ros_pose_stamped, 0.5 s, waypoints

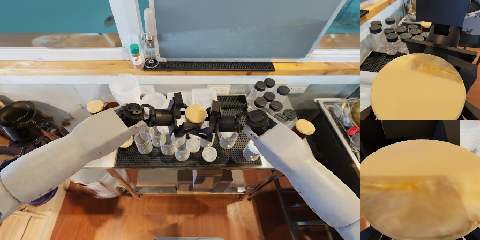R 513 10 174, 17 94 -31, 98 -18 0, 62. L 514 13 209, 17 -94 -31, -98 -18 0, 68. Base. Head 0 55. Camera 158 60 721, 57 1 -82, 1 -100 0
right_pose: {position: {x: 0.5131, y: 0.0100, z: 0.1738}, orientation: {x: -0.621, y: -0.519, z: -0.450, w: 0.378}}
right_gripper: {position: 0.0618}
left_pose: {position: {x: 0.5135, y: 0.0135, z: 0.2086}, orientation: {x: 0.622, y: -0.518, z: 0.449, w: 0.378}}
left_gripper: {position: 0.0676}
base: {forward: 0.0000, left: 0.0000, turn_left: 0.000}
head: {pan: 0.000, tilt: 0.966}

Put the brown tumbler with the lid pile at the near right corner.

right_pose: {position: {x: 0.5128, y: 0.0102, z: 0.1756}, orientation: {x: -0.621, y: -0.520, z: -0.449, w: 0.378}}
right_gripper: {position: 0.0213}
left_pose: {position: {x: 0.5169, y: 0.0155, z: 0.2097}, orientation: {x: 0.621, y: -0.520, z: 0.450, w: 0.376}}
left_gripper: {position: 0.0876}
head: {pan: 0.000, tilt: 0.967}
